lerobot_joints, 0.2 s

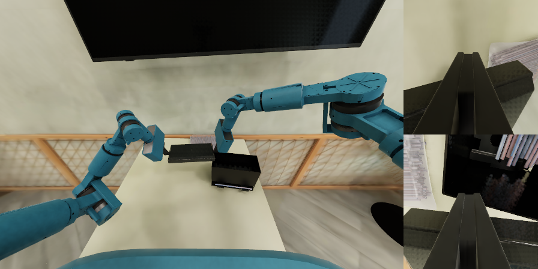R joints 6 93 150 58 111 -53 -39, 599 -74 199, 16 21 -96, -98 -7 -18, 0. L joints -134 -93 132 -107 -24 113 -147, 577 188 196, 39 -23 -89, 92 7 38, 0. Torso joints 174. Base. Camera 57 0 684, 82 1 -58, 1 -100 0
{"right_j1.pos": 5.6, "right_j2.pos": 93.3, "right_j3.pos": 150.1, "right_j4.pos": 58.0, "right_j5.pos": 111.0, "right_j6.pos": -52.9, "right_j7.pos": -38.8, "right_grip.pos": 0, "left_j1.pos": -134.3, "left_j2.pos": -92.6, "left_j3.pos": 131.8, "left_j4.pos": -106.6, "left_j5.pos": -23.9, "left_j6.pos": 112.8, "left_j7.pos": -146.9, "left_grip.pos": 0, "t1.pos": 174.0, "forward.pos": 0.0, "left.pos": 0.0, "turn_left.pos": 0.0}

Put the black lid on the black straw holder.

{"right_j1.pos": 5.6, "right_j2.pos": 93.3, "right_j3.pos": 150.1, "right_j4.pos": 58.1, "right_j5.pos": 111.0, "right_j6.pos": -52.9, "right_j7.pos": -38.7, "right_grip.pos": 0, "left_j1.pos": -134.3, "left_j2.pos": -92.6, "left_j3.pos": 131.8, "left_j4.pos": -106.6, "left_j5.pos": -23.9, "left_j6.pos": 112.8, "left_j7.pos": -146.9, "left_grip.pos": 0, "t1.pos": 174.0, "forward.pos": -1.7, "left.pos": -9.4, "turn_left.pos": -1.1}
